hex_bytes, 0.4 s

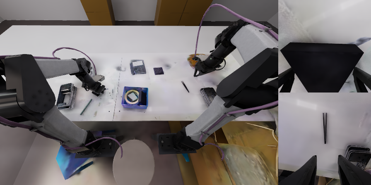R 379 397 326, 1 100 0, 96 -1 29, 31. L -300 531 276, -1 100 0, 93 1 -37, 88. Camera 550, 2 90 44, 100 -2 0

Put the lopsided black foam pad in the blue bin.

800800800800800800A8180A8018077F9812800575
